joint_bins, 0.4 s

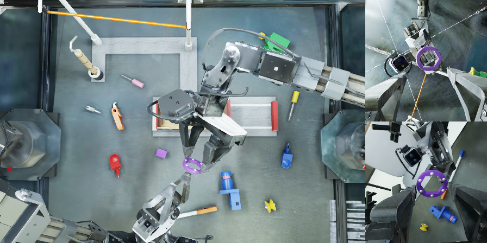R joints -22 14 -4 65 87 -56, -33 -13 274, -86 29 -42, 51 57 -64, 45. L joints -35 32 14 108 107 -54, -75 20 255, 73 -52 44, 24 -40 -88, 57. Camera -3 4 857, 8 2 -100, 1 -100 -2

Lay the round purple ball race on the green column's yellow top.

134 136 80 57 146 115 0 142 83 195 111 68 50 255
